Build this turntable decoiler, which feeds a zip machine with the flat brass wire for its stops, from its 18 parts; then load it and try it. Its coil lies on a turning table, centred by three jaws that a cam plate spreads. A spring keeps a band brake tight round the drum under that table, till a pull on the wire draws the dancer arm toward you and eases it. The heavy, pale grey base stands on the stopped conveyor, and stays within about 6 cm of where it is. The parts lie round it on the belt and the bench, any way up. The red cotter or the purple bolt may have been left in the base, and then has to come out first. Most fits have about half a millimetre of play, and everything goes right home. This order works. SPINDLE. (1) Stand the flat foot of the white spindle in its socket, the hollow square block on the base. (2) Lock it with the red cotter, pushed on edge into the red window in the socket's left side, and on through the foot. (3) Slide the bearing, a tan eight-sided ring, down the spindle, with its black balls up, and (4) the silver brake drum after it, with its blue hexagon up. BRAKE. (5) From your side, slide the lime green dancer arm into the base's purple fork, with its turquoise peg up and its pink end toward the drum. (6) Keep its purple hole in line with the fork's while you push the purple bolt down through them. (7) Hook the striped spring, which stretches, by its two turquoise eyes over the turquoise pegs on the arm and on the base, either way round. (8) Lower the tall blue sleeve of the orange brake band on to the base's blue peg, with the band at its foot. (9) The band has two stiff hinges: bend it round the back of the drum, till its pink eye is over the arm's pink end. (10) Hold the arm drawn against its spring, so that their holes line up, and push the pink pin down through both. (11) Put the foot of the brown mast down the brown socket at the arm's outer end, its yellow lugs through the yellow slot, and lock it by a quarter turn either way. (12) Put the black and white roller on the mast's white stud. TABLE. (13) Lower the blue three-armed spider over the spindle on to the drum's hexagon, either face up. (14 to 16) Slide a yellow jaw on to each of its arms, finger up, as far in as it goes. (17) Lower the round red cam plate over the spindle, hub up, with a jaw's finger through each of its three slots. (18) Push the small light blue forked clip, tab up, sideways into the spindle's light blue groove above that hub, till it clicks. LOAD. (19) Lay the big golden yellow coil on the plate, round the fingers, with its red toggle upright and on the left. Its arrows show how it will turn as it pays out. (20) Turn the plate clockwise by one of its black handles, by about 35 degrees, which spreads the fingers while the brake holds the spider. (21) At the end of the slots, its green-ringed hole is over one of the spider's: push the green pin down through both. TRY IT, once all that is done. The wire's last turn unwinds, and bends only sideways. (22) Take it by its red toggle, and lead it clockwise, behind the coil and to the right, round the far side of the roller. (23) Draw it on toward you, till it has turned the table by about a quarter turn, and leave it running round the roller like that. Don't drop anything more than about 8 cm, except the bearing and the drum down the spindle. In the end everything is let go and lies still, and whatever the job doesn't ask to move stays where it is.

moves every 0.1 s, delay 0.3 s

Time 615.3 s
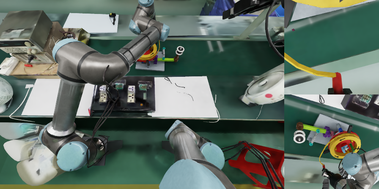C568 R569560344460575553411480460026 L520649451518585549406500534015

L524498497
L524498496
L524498496
L525498496
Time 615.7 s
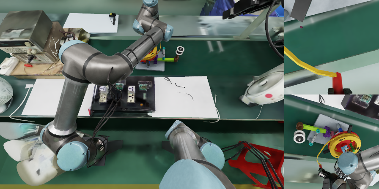C568 R569560344460575553411480460026 L526649451518585549406500534015

L524499496
L524499495
L523499494
L523499493
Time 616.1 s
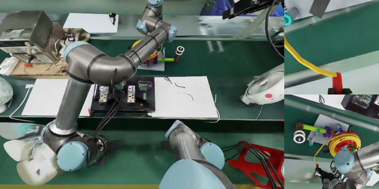C568 R569560344460575553411480460026 L532649450518585549406500534015

L523499493
L524499493
L524498492
L524498492
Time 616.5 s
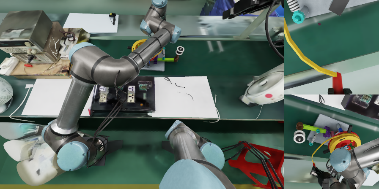C568 R569560344460575553411480460026 L537649449518585549406500534015

L523498492
L522498492
L522498491
L522498490
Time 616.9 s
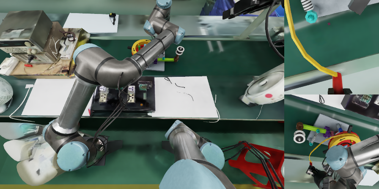C568 R569560344460575553411480460026 L543649447518585549406500534015

L522499489
L522499489
L522499489
L522498489
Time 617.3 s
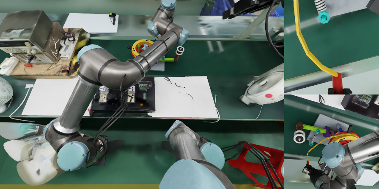C568 R569560344460575553411480460026 L548649445518585549406500534015

L521498490
L521498489
L521498488
L521498487
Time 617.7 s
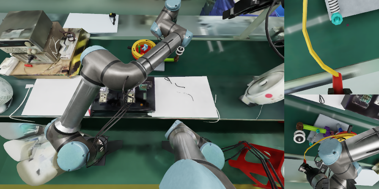C568 R569560344460575553411480460026 L554649443518585549406500534015

L521498486
L520498486
L520498486
L520498485
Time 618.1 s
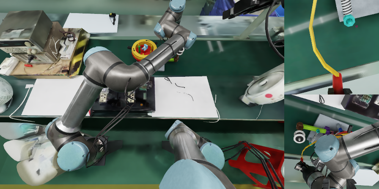C568 R569560344460575553411480460026 L559649440518585549406500534015

L520498486
L519498485
L518498484
L518498484
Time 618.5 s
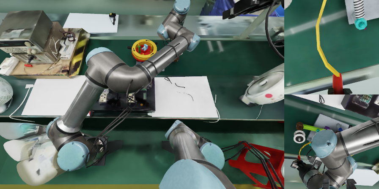C568 R569560344460575553411480460026 L564649437518585549406500534015

L518498483
L518496482
L518495482
L517495482
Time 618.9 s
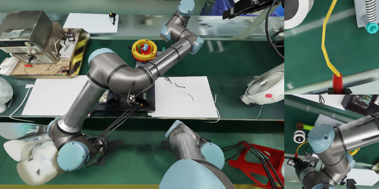C568 R569560344460575553411480460026 L568650433518585549406500534015

L516495483
L515495482
L514495481501501499490
L514494480
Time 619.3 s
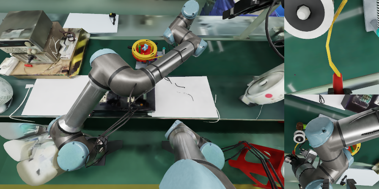C568 R569560344460575553411480460026 L572650429518586549406500534015

L514494480
L514494479501501500490
L513495479
L513495479500502500490
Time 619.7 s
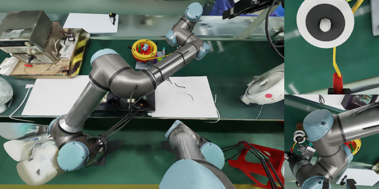C568 R569560344460575553411480460026 L576650424518585549406500535015

L512494480
L510494479500503499490
L508494478500503499490
L507494477500504499490
